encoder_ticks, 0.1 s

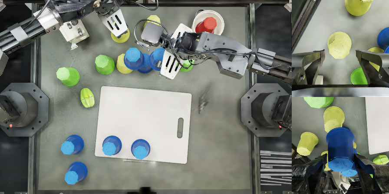R joints -22 3 10 -2 54 2, 168 -54 173, 14 36 -92, -93 37 1, 51. L joints 38 16 -1 0 63 8, 298 98 118, 12 -18 -98, -84 -55 0, 54. Camera 2 1 850, 5 -1 -100, 0 -100 1
1797,2082,2162,2028,2668,2067,51,2479,2235,2034,2045,2760,2135,54

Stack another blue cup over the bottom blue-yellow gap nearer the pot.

1788,2085,2145,2030,2672,2059,36,2481,2239,2049,2048,2748,2131,54
